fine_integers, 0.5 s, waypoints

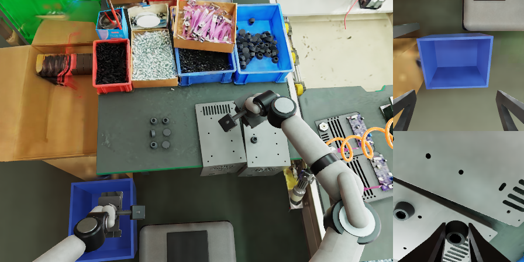R 551 -199 56, 1 -1 -100, 88 48 0, 24. L 274 242 -63, -1 -2 -100, -100 1 1, 89. Base. Camera 228 24 907, 32 -6 -94, -5 -100 5
55145,-19883,5610,16003,26926,-17,2358,27382,24194,-6285,21987,-22152,155,8927,0,0,0

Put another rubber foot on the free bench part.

54492,-6347,5733,15906,27044,-93,1302,27378,24206,-6285,21992,-22150,147,8912,0,0,-37
